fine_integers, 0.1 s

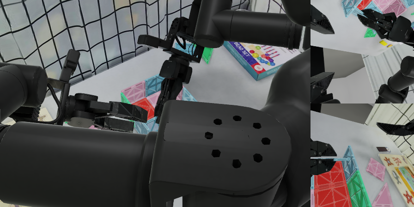R 403 22 53, -44 67 -60, 80 -1 -60, 6. L 336 118 183, -47 -79 -38, -48 -13 87, 87. Camera -108 381 872, 53 -36 -77, -56 -83 0
40293,2219,5276,-17633,-13485,-784,605,33604,11774,18291,17695,-8488,-1176,8665

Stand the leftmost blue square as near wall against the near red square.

39717,2228,5445,-17932,-14225,-1790,0,33607,11770,18292,17683,-8503,-1172,8772
